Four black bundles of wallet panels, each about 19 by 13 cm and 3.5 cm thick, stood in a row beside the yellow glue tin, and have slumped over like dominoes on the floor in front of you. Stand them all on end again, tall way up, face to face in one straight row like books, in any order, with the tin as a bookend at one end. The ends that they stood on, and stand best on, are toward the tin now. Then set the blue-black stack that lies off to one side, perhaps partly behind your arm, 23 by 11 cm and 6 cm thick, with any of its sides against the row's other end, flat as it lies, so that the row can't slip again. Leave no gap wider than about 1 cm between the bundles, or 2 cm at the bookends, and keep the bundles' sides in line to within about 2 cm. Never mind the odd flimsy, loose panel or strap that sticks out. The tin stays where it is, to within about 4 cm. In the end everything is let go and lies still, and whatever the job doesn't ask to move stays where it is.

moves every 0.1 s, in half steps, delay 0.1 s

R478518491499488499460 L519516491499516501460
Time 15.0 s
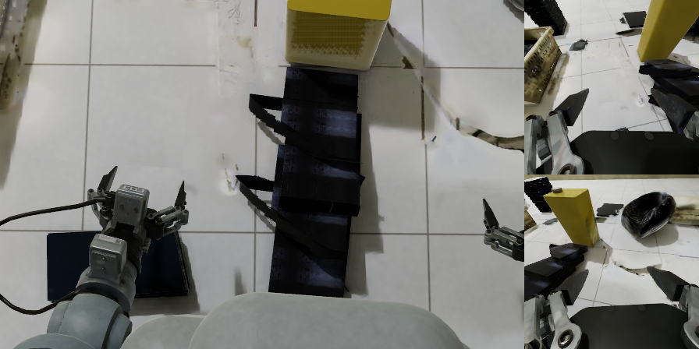C580 R597805297485558580598502517102e616708162 L463809305517562577597504474101e429724164

R452534482497476497460 L537532481497530503460
R464530485496482498460 L526528484497522503460
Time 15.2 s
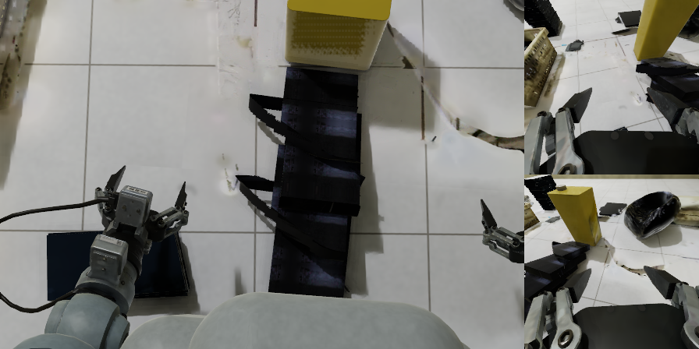C580 R594807295481559579597501523083e617708163 L465811304523562575594505467082e426723165

R462530486496480498460 L529530484496524501460
R451536483497474497460 L540536481497534503460
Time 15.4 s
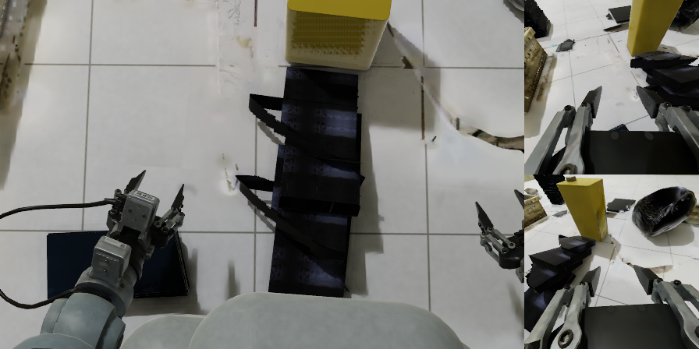C580 R590810294476560576596501529056e619708165 L468814302528563572591505460054e422723167

R465528486499482499460 L523528486497522503460
R464530485497482500465 L526528484497522503468
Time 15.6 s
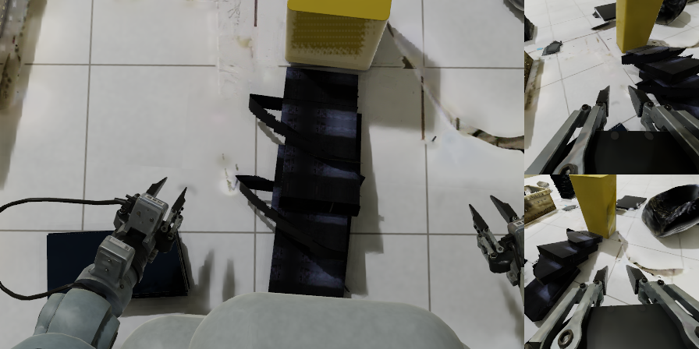C580 R585813292470561573593501537028e621709167 L472817300535564568586505450026e417724170

R451536483496474498479 L540534478496532501481
R464528488496480498493 L526528487499524501500
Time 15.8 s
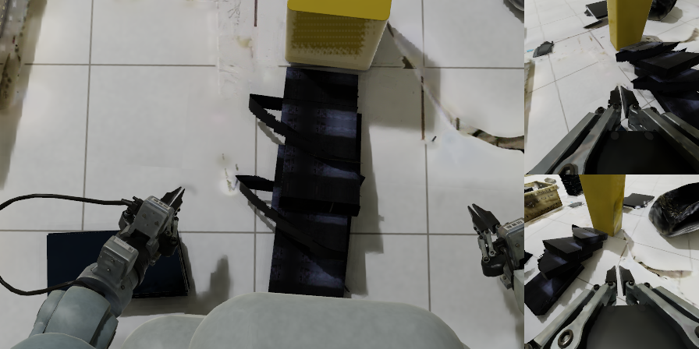C580 R581816290465562570590501544004e623709169 L475819298541565564582505442002e414724173

R465528489497482497500 L526528487499524501500
R452536482497474497500 L540538478497532503500
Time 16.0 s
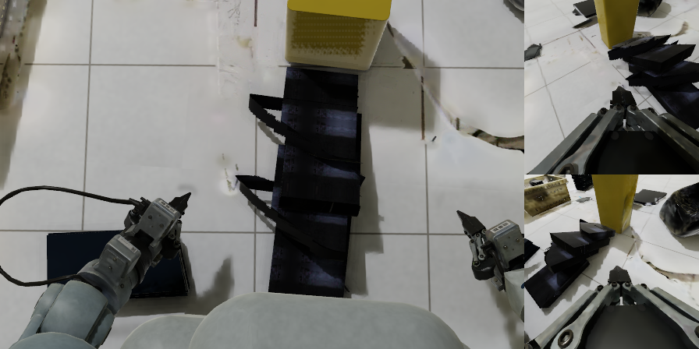C580 R578819289461563567586500550000e624711172 L478822297546566560576505436000e411725176

R462528486497482500500 L526528487497522503500
R466528488499482499500 L527528485497522503500
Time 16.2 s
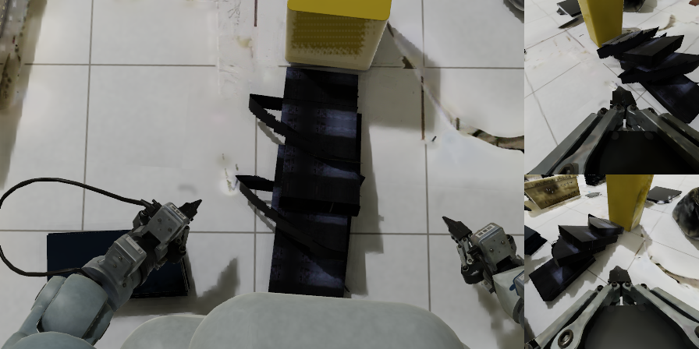C580 R573823287456564563582501557000e625712174 L481825295551567554569505428000e408726180

R452536482497474497500 L537536478497532503500
R464528488497482497500 L526528487497524503500
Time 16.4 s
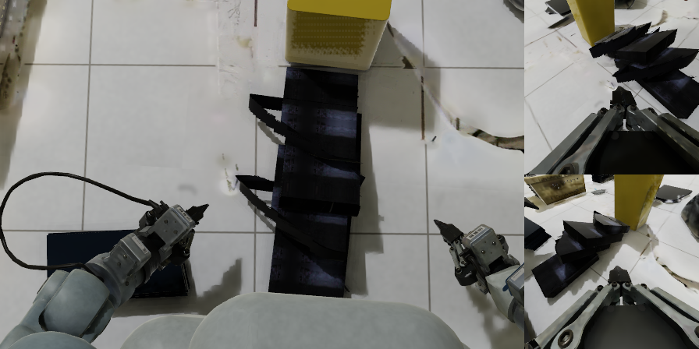C580 R569825285452565559577500563000e626714176 L485828292555568549562505422000e406727183

R465526489497482497500 L526528487497524503500
R452536482497474497500 L539534480497532503500
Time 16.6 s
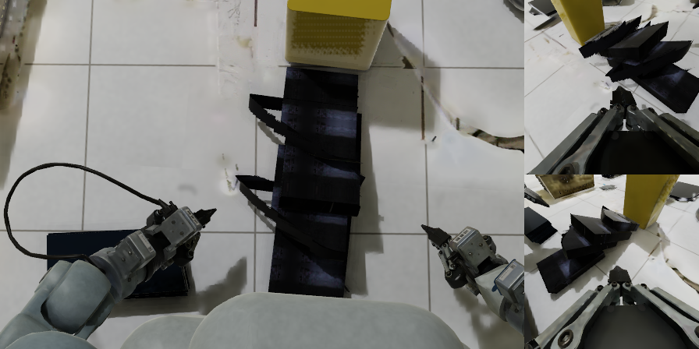C580 R566828284449566555573500568000e626716179 L487831291559568543555505417000e405729188

R464528488497480500500 L526526487499522501500
R468524492497484500500 L523526489499520501500
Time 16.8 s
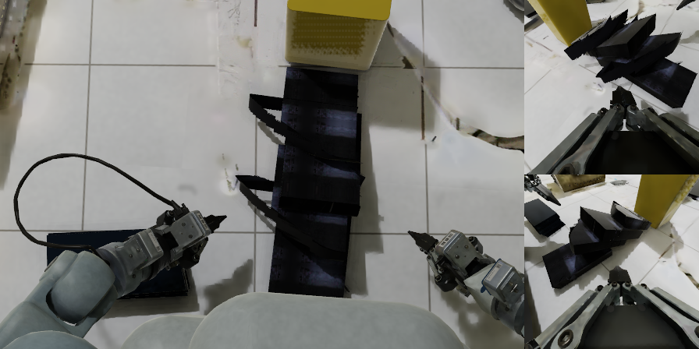C580 R561832281445567549567500574000e627719181 L491834289562569536547504412000e403731192

R465528489497482497500 L527530482497526503500
R462528486499482499500 L527528488497524503500
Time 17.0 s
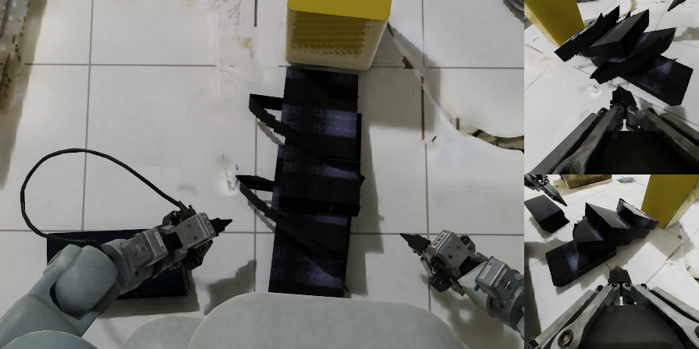C580 R558834280442568545562501578000e626721184 L493836287565570531539504408000e403733195

R478516494499490499500 L514516495499514501500
R483512497499490499500 L513512493499512501500
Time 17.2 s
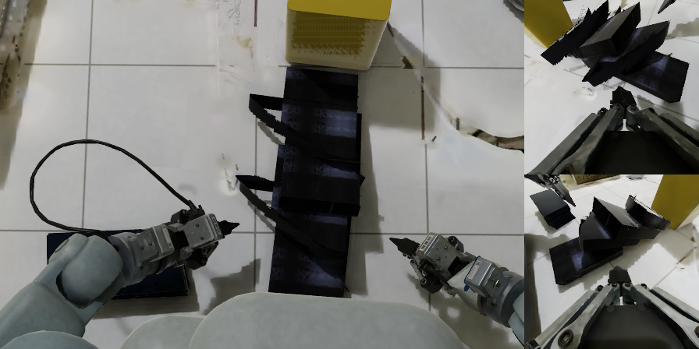C580 R555837279440569542558501582000e626723186 L496838286566570525533503406000e403734199

R482512495500490500500 L513514490499512501500
R482514495500490500500 L513514493499512501500
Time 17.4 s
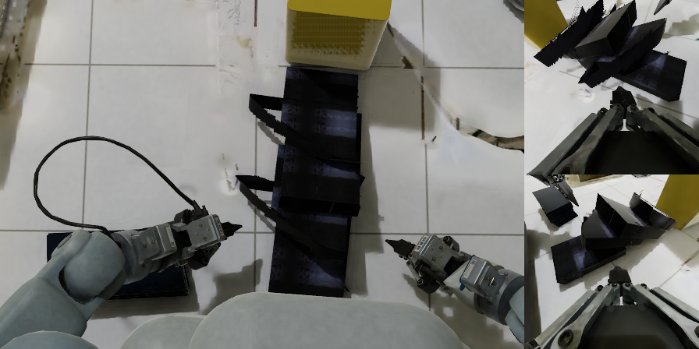C580 R554838278439569539555501584000e626724187 L497839285567571522529503404000e403735201

R483514494497492500500 L510514493499510501500
R487508498499494499500 L510510496500508500500
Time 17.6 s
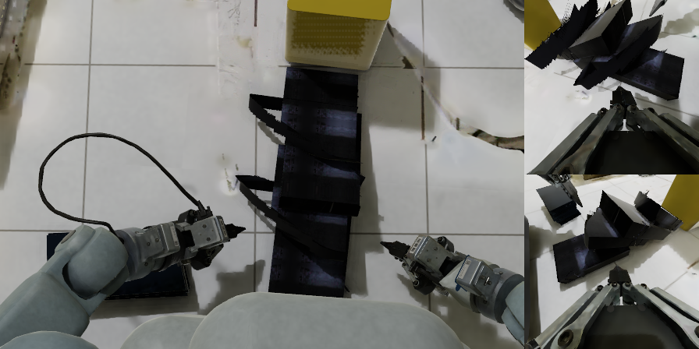C580 R552839278438569537552501585000e625725188 L498841284567571519525502403000e403736203

R487508498500494500500 L511510495500508500500
R487508495500494500500 L511510495499508501500
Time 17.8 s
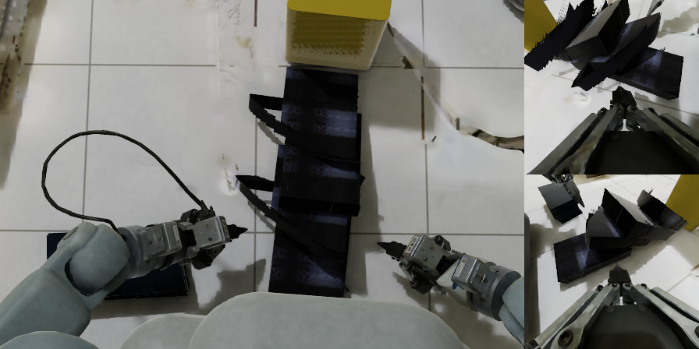C580 R551840277438570535550501586000e625726189 L499842284568571517522502403000e403737204

R489508497499494499500 L510508496499508501500
R490506498 L506506497
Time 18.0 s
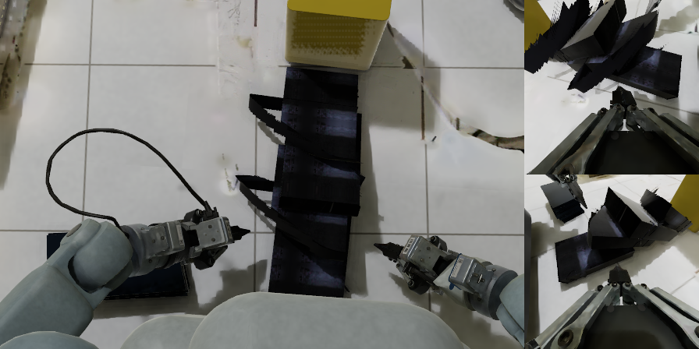C580 R550841277437570534548501587000e625727189 L500842283568572515520502402000e403738205

R493502501 L503504497
L503504497
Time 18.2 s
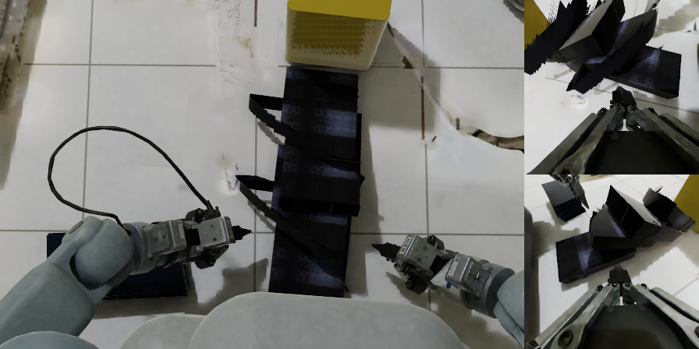C580 R549841277437570533548502588000e625728190 L500843283568572514518502402000e404738206

hold
hold
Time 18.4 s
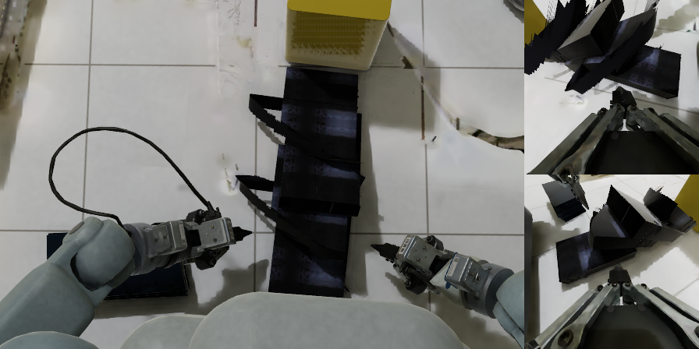C580 R549841277437570533548502588000e625728190 L500843283568572514518502402000e404738206

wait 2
R489528500 L513526499
R477556499 L526554495
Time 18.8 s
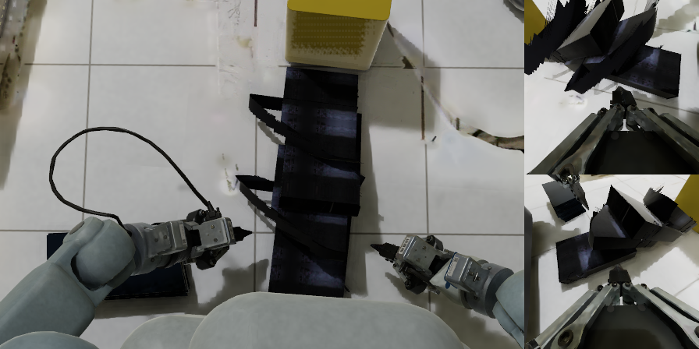C580 R548842277437570533547501588000e624729190 L501844283568572514518502402000e405739206

R483542497 L517542492
R486542500 L514546492
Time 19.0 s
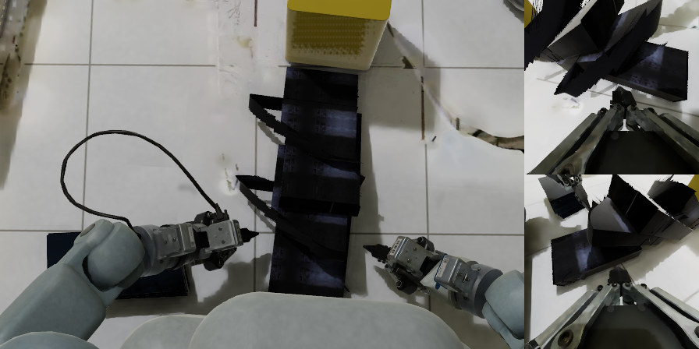C580 R546847276437570533547502588000e621732191 L504849282568572514518502402000e407742207

R482556504 L520558498
R482542498 L519542493
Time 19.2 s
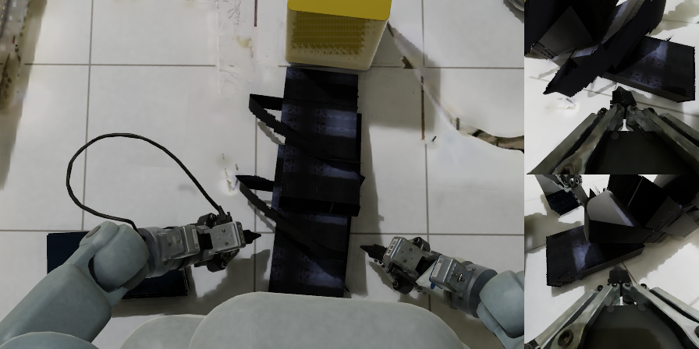C580 R544852277437570533547501588000e619735192 L505853282568572514518502402000e410744208

R484526498 L516526493
R477520505 L523522498
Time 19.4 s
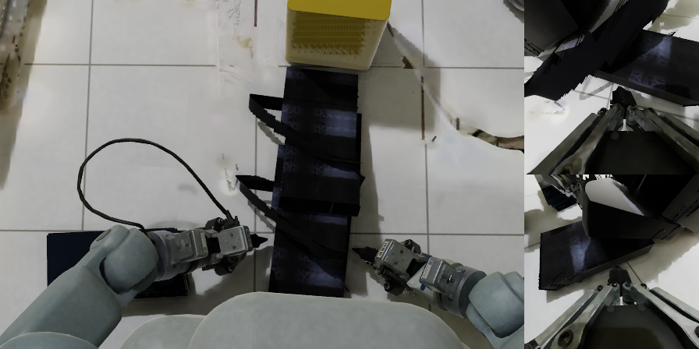C580 R543856276437570533547502588000e616738193 L507857281568572514518502402000e413746208

R467514503 L534516495
R470506503 L530508497
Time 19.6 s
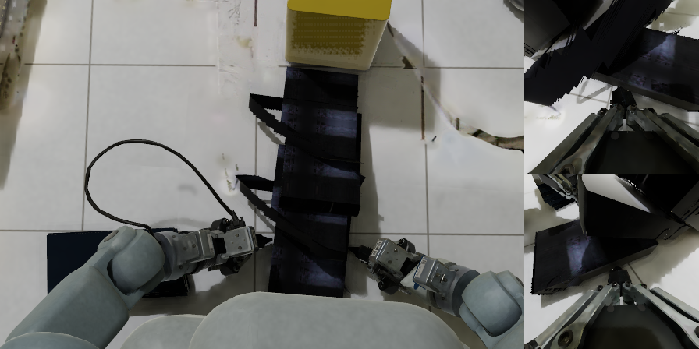C580 R541858277437571533548501588000e614739193 L509859281568572514518502402000e415747209

R472484502 L527484496
R472468502 L524466496
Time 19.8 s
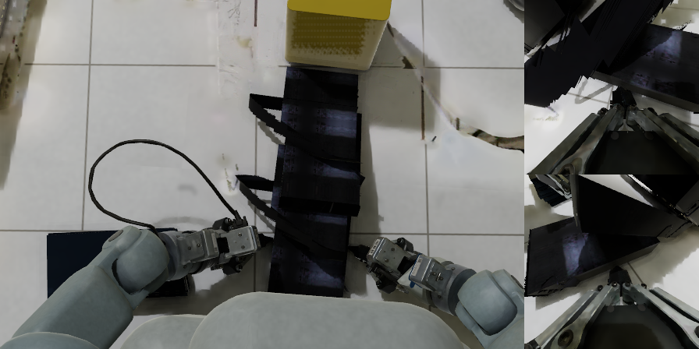C580 R541859277439572533548501588000e614740194 L509861282566573515519502402000e415748209

R474454505501498507500 L524450499500504494500
R474448511503498509500 L525444504502502493500
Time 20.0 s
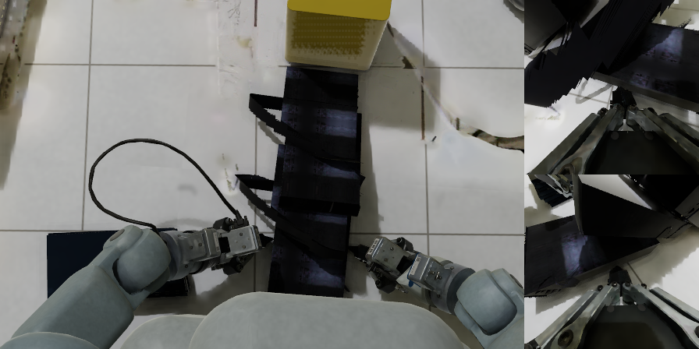C580 R541857277439572532548501588000e614739193 L509859281566574514518502402000e415747209

R475442518504498507500 L527440513502500493500
R475440521503498506500 L528438518500500492500
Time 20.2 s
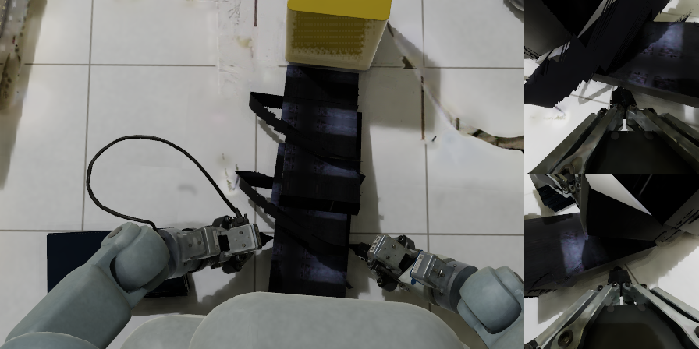C580 R541854278439572532548502588000e616738193 L509855282566574514518502402000e413746208

R475454518503498506500 L526450516503502492500
R473470509504498507500 L525468509503502492500
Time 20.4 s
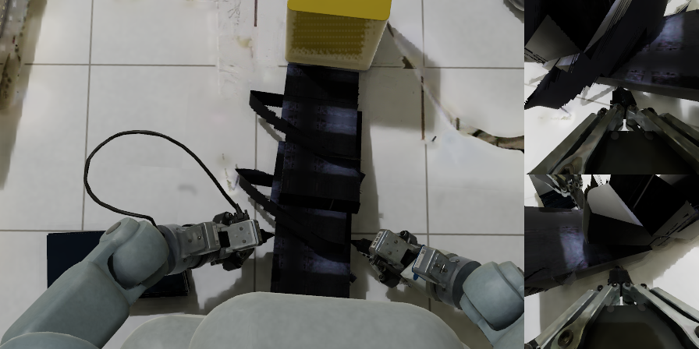C580 R541850279439573532548501588000e617737193 L510852283566574513518502402000e412745208

R472480502503498509500 L524480502502502493500
R473480501501498507500 L524480502500500494500
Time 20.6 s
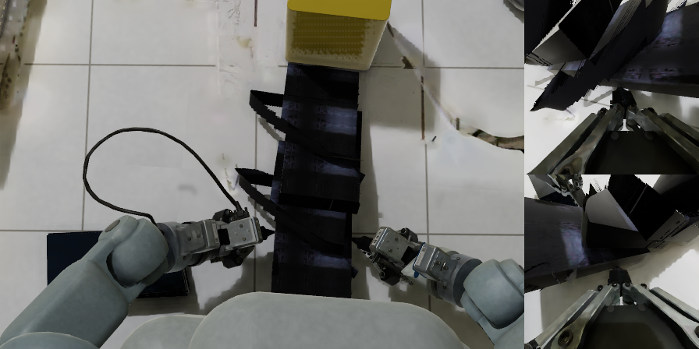C580 R541850280439572533548501588000e617737193 L510851284566574514518502402000e412745208

R473480501501498507500 L523482501500500494500
R473480501503498506500 L524482499502502493500
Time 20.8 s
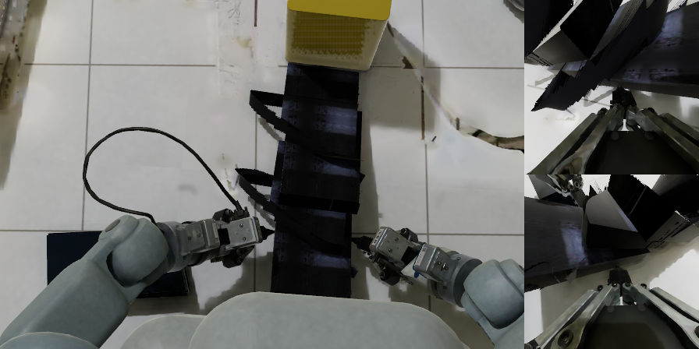C580 R541850280439572532548501588000e617737193 L510851284566574514518502402000e412745209

R474482502503498506500 L524482499502502493500
R473482501503498506500 L524482499502502493500
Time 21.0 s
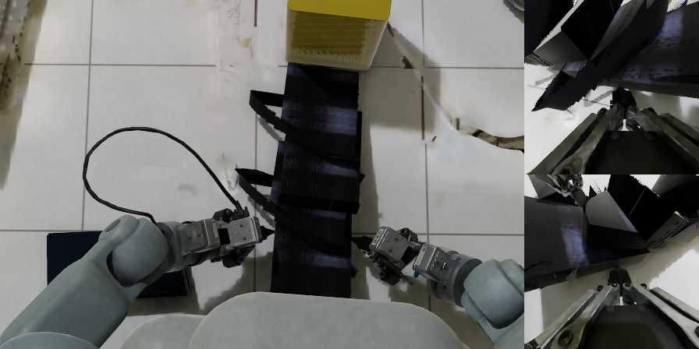C580 R541850280439572533548501588000e617737193 L510850284566574514518502402000e412745209

R473482501501498507500 L524482499502502493500
R473482501501498507500 L524482499500500494500
R473482501503498509500 L524482499500500494500
R473482501504498507500 L524482499502502493500
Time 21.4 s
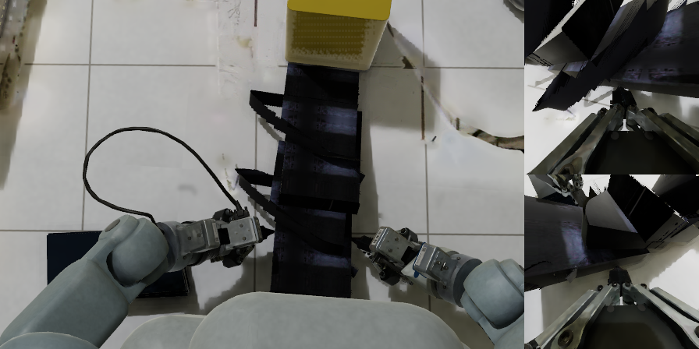C580 R541849280439572533548501588000e617737193 L510850284566574514518502402000e412745209

R474482502503498506500 L524482499502502493500
R473482501501498507500 L524482499502502493500
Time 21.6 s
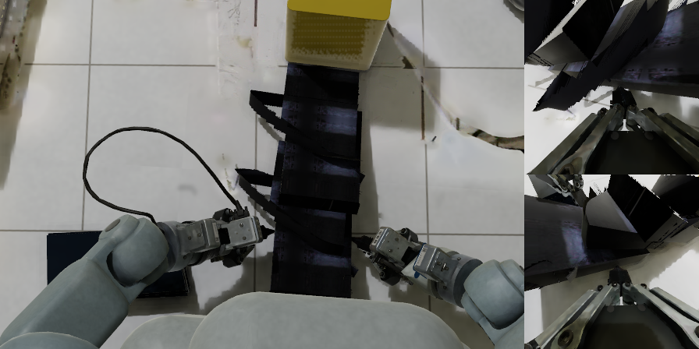C580 R541849280439572533548501588000e617736193 L510850284566574514518502402000e412745209

R473482501501498507500 L524484499500502494500
R473482501501498507500 L524484499500502494500
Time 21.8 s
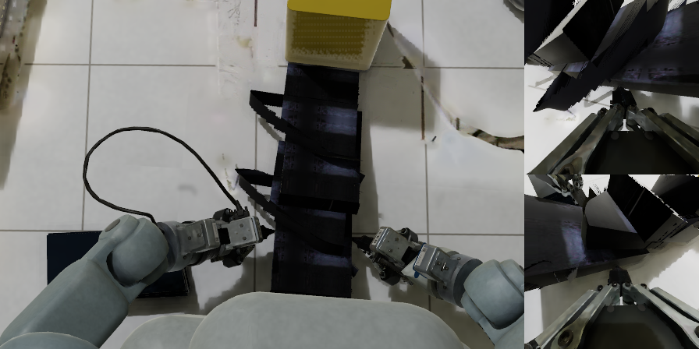C580 R541849280439572533548501588000e617736193 L510850284566574514518502402000e412745209

R473482501501498507500 L523482498500502494500
R473482501501498507500 L523484498502500493500
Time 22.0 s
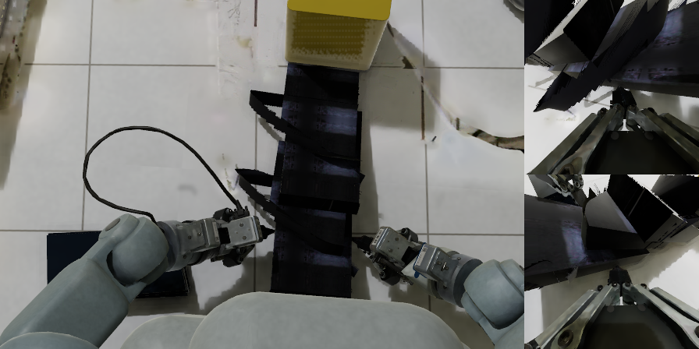C580 R541849280439572533548501588000e617736193 L510850284566574514518502402000e412745209

R473482501503498506500 L523484498502500493500
R473482501503498506500 L524482496502502493500
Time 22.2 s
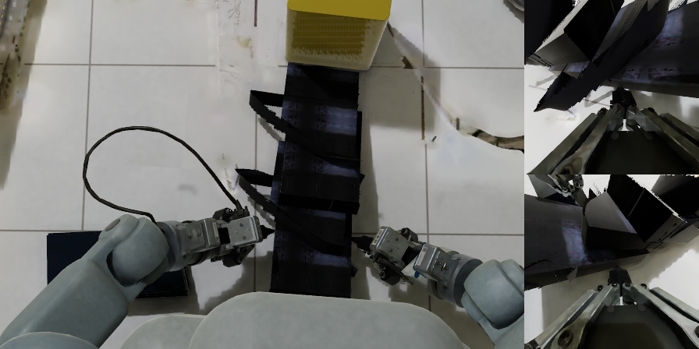C580 R541849280439572533548501588000e617736193 L510850284566574514518502402000e412745209

R473482501503498506500 L524484496500502494500
R473484501501498507500 L524484496500502494500
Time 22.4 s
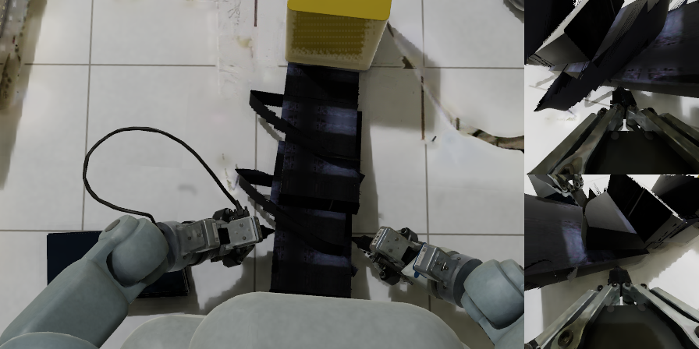C580 R541849280439572533548501588000e617737193 L510850284566574514518502402000e412745209

R475474523501498507500 L525474520500502494500
R478464546501498507500 L527464543500502494500
R483458569504498507500 L531458564502500493500
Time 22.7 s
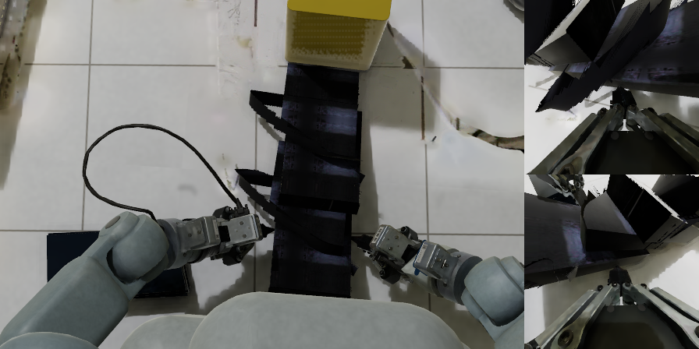C580 R541849281439573531548502588000e617737194 L510850285566574513518501402000e412746210

R484458579506498506500 L532458574503500492500
R484464582506500506500 L532464577503500492500
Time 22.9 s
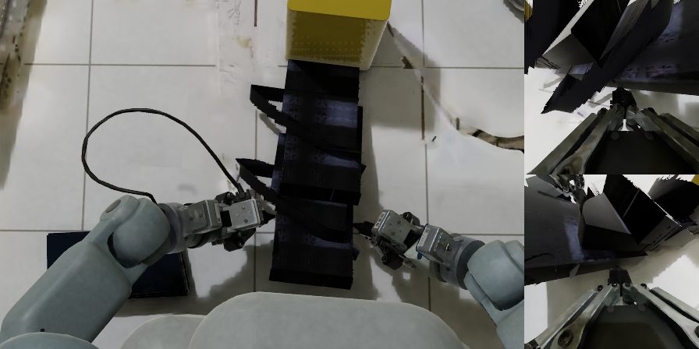C580 R542847288439572531548502588000e617738197 L510848292566574513518501402000e413747214

R482470580504500507500 L530470579502500493500
R482472583504500507500 L532472580502500493500
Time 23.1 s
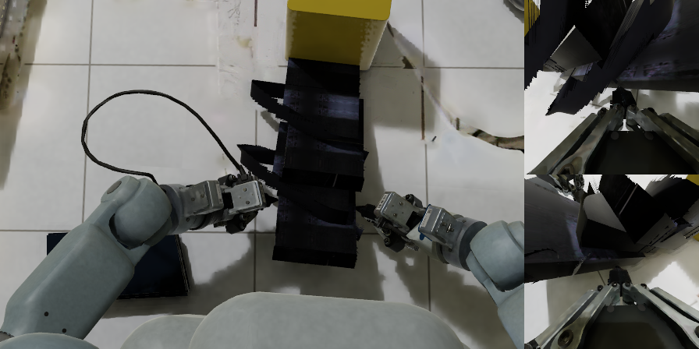C580 R542845294439572532548502588000e617740201 L511846298566574513518501402000e414749218

R485472586506500506500 L532472580502500493500
R484474582506498506500 L531474576502500493500
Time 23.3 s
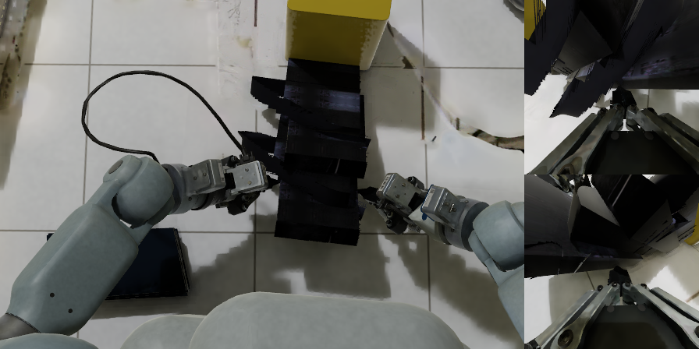C580 R543844302439572532548502588000e616742206 L512845306566574513518501402000e417751223

R482476577503498506500 L531476573503500494500
R480478552503498506500 L529478545503500494500
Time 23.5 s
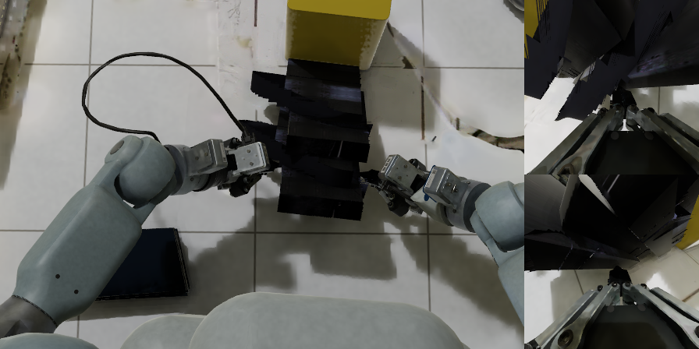C580 R544844309439572532548502588000e615744210 L512845313566574513518501402000e418752228

R480478546504500507500 L529480539502500493500
R479480542503498506500 L527484538500502494500
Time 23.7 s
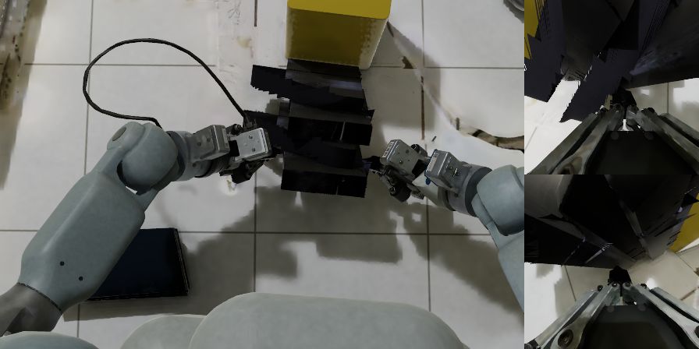C580 R544843313439572532548502588000e614745214 L513844317566574514518502402000e420753232

R480478546504498504500 L527480540502502493500
R480480543504500504500 L529480536503500494500
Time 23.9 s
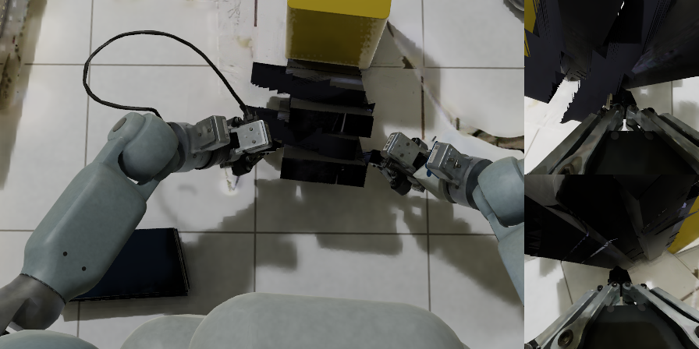C580 R544843316438572532548502588000e613746216 L513844321566574513518501402000e421753234

R479484533503498506500 L528482526500500494500
R481486529503498506500 L526484522500502494500
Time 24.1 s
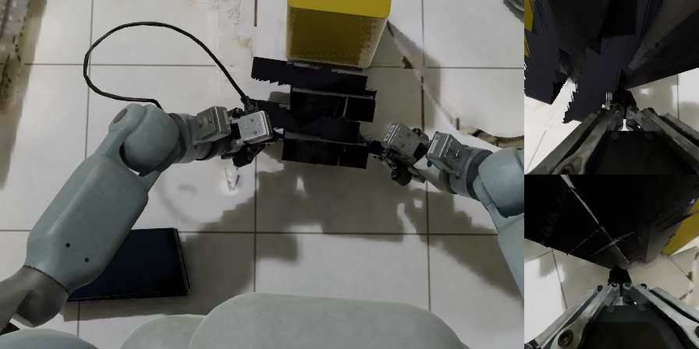C580 R545842320439572532548502588000e613747219 L513844324566574514519502402000e422753237

R478486521503498506500 L527484513502502493500
R478486518503500506500 L527486511502502493500
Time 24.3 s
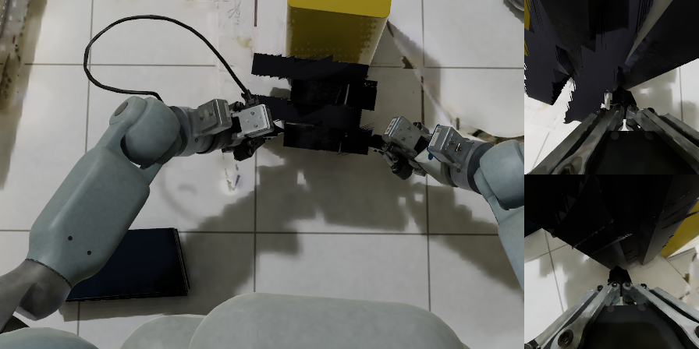C580 R545842322438572532548502588000e612747220 L514843326566574514519502402000e423754238

R478486518 L527486511
R480486519 L527486513
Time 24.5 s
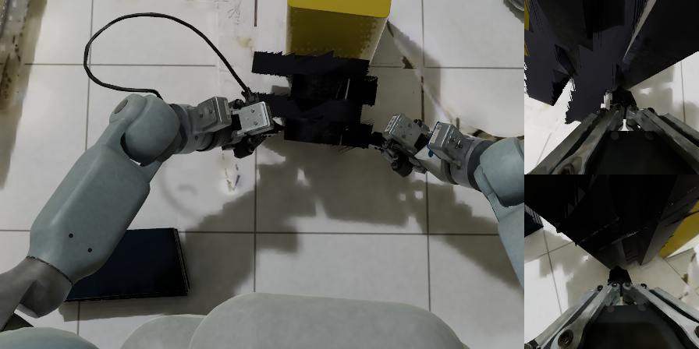C580 R545842323438572532548502588000e612747221 L514843327567573514519502402000e423754239

R480486519 L527486513
R478486518 L527486511
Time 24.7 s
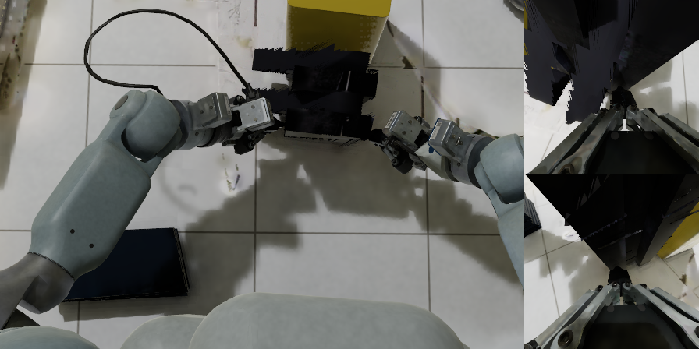C580 R545842324438572533548502587000e612748222 L514843329567573514519502402000e424754240

R478486512 L527486505
R479486509504498504500 L525486501
